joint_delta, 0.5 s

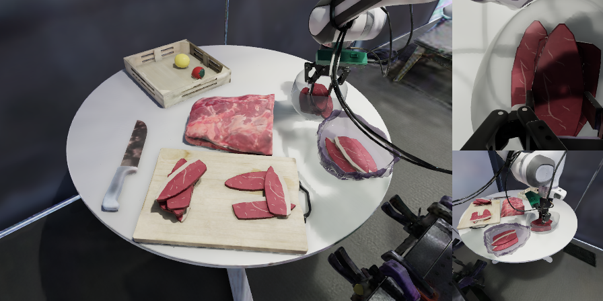R joints -14 54 -10 -80 11 133 19, 671 -276 56, -1 -1 -100, 71 71 -1, 56. Camera 227 501 606, 54 -46 -71, -62 -78 3

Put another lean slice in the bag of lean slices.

R496512503515504498494471
